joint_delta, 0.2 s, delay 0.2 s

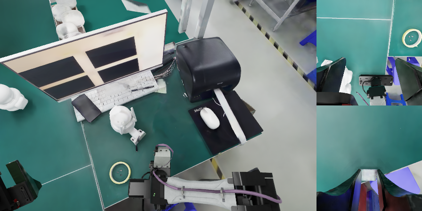R joints 66 113 74 -52 24 91, 174 -5 17, 37 -18 -91, -41 -91 1, 26. L joints 11 86 108 -85 5 9, 282 354 303, 46 0 -89, 0 -100 0, 87. Camera 172 9 806, 36 -16 -92, -39 -92 1

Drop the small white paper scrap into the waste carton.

R500396498500495500486
